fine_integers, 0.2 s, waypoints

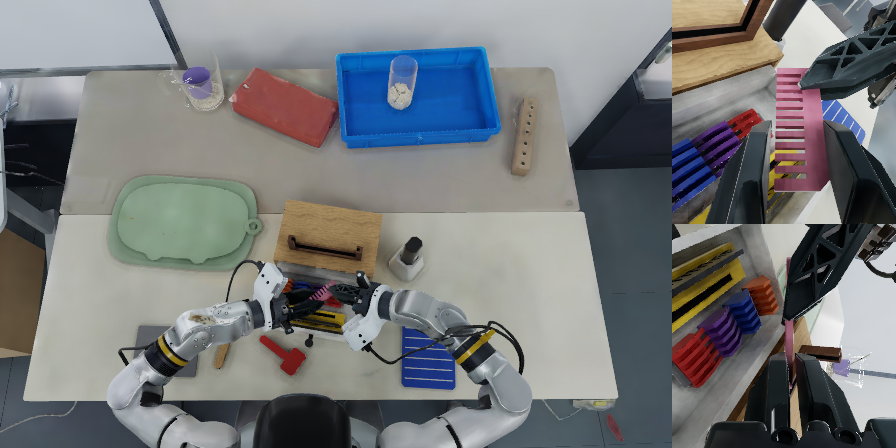R 277 -31 151, 30 83 -48, 36 36 86, 4. L 267 3 149, 34 -86 -38, -70 -51 51, 27. Camera 56 -44 1085, 35 1 -94, 1 -100 -1
27708,-3149,15091,7411,25328,15705,372,26664,339,14892,19794,-6188,8763,2658

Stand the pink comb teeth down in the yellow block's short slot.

27652,-3120,15129,7411,25337,15728,0,26431,669,15130,19677,-6147,8752,3892
